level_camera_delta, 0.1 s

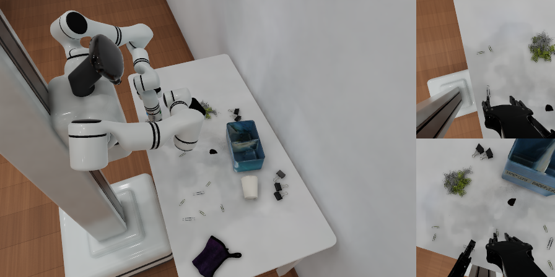R -107 1019 686, 1 100 9, 60 7 -80, 29. L -208 1025 742, 5 100 0, 99 -5 13, 62. Camera 1088, 0 82 58, 100 0 0

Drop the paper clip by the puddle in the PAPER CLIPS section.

R492503496496499500499 L497500503500496500500
